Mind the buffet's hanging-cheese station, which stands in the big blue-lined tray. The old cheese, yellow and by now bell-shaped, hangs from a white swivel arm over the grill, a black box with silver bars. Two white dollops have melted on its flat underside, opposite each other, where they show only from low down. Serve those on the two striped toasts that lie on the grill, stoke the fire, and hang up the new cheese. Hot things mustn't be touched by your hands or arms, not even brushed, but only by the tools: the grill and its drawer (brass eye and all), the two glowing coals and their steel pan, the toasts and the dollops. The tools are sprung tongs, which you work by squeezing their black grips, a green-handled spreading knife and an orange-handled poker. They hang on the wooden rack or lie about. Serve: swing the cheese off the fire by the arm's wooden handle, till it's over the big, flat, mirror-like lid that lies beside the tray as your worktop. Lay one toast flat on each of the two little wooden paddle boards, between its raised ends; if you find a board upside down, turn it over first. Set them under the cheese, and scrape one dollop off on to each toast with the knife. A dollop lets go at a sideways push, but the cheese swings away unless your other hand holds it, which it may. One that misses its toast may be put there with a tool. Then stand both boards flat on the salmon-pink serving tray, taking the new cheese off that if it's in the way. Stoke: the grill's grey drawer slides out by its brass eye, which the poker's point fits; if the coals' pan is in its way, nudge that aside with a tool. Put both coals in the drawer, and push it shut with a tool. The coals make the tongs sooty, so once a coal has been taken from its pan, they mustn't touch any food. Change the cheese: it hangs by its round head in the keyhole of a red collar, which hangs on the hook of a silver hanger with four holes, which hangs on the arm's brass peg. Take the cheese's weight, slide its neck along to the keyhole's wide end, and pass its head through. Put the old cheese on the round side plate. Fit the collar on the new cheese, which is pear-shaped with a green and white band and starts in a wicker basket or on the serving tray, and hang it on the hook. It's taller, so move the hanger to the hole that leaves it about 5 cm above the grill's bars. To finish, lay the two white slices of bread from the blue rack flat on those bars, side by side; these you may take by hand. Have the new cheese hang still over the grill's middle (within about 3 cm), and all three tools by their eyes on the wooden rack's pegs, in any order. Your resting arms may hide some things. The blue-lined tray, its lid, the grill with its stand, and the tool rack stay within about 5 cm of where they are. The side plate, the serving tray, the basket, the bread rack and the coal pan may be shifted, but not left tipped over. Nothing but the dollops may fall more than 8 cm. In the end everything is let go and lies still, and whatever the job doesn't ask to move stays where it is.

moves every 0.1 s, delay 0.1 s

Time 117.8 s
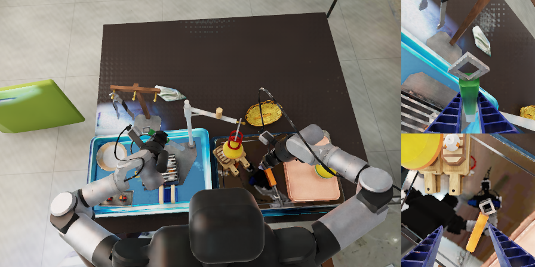C567 R563809342472596504579521558068e615711295 L451783369493566575574453548022e399735283

R509506492491509488495 L498496516507512513490
R510506492491509487493 L498496516507511513490
R510506493491509487495 L498497515506511513490
R510505493491509488492 L499497516507512514490
R511506493491510487494 L499496516507511514490
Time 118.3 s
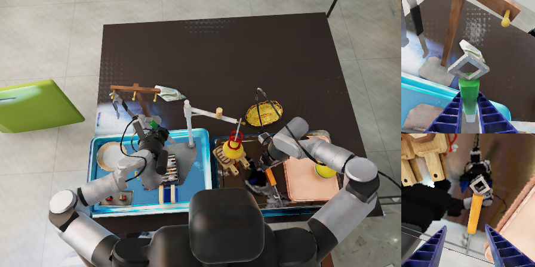C567 R568812338493599490591510540057e607712303 L451780378497554584592469524022e398733284

R510505494491509488494 L499497515506511513490
R509505494492508489500 L499496516507511513490
R506503497496505494500e487496510 L498499509504506508490
R502501499e493491506 L499500507503505506490
R503500502 L500498510504507508490
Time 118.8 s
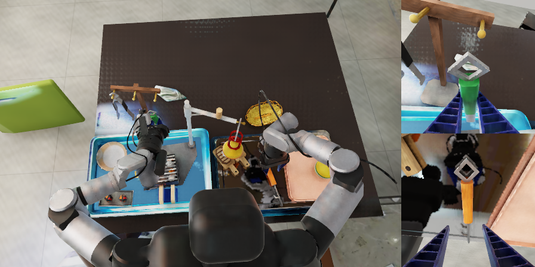C567 R571813335505598480596501528052e600714309 L451779384502545589599485506022e398732284

L498498509504506508490
L499498506503504505490
L499499505502504504490
Re496493503 L499499506502504505490
Re495492504 L499499506503504505490
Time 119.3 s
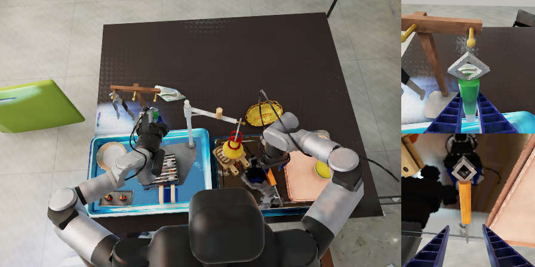C567 R571813335505598480596501528052e600712309 L451778388505541591600496496022e398731284

L500499506503504505490
L499500505502503504490
L499499503
hold
hold
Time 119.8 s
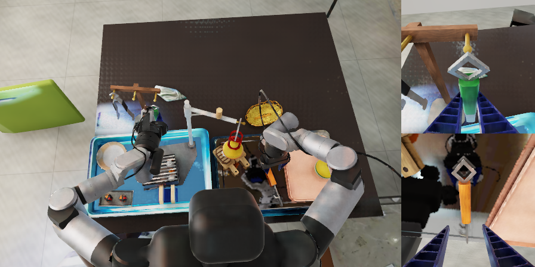C567 R572813336505598480596500528052e599710310 L451777390507538592600501492022e398731285

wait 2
L500500502
L500500505
L501501506
L501501506
L501501506
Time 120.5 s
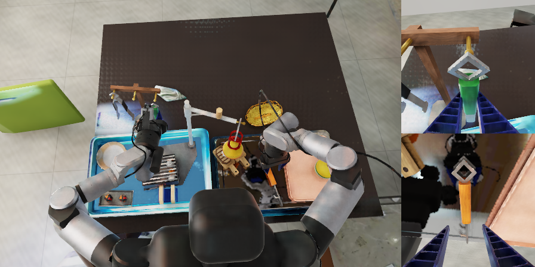C567 R572813336506598480596500528052e599710310 L451777392507538592600501492022e398731285

L501500506
L502501504
L502501505
L502501505
L501500506
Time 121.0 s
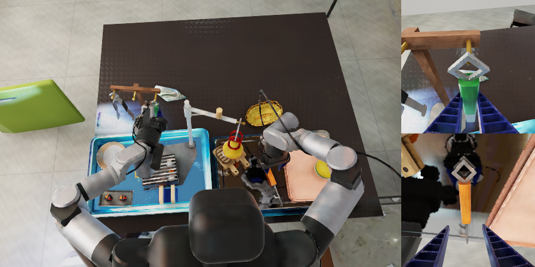C567 R572813336506598480596500528052e599710310 L451777395507538592600501492022e400731287

L501500506
L501500504
L502501504
L502501505
L502501506
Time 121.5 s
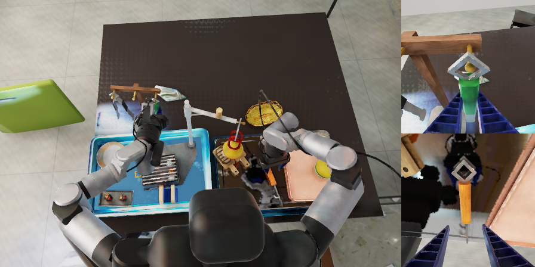C567 R572813336506598480596500528052e599710310 L451777397507538592600501492022e401731288

L501501506
L502501504
L501501504
L502502505
L502503505
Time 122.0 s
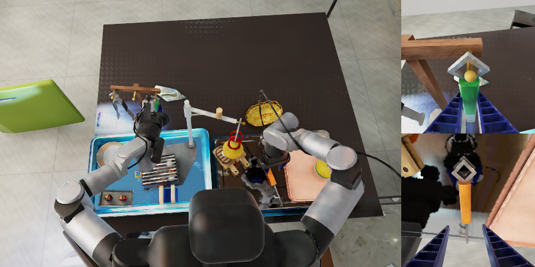C567 R572813336506598480596500528052e599710310 L451777400507538592600501492022e402731290

L502503505
L501502504
L501503503
L501505502
L501506502
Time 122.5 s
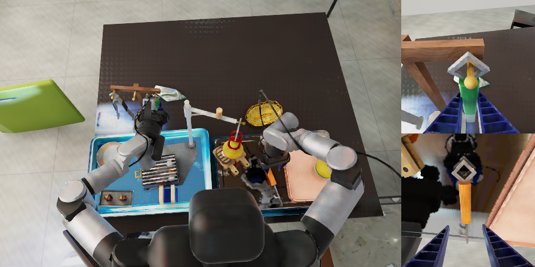C567 R572813336506598480596500528052e599710310 L452779402507538592600501492022e404732291

L501504501
L501503499
L501502499
L501502499
L500502499
L500502499
L501502499
L501502499
L500502499
L500502499
L501502499
L501502499
L500502499
L500502499
L501502499
L501502499
L500502499
L500502499
L501502499
L501502499
L500502499
L500502499
L501502499
L501502499
L500502499
R500510500 L500502499499500500527
R499519501 L501502499499500500527
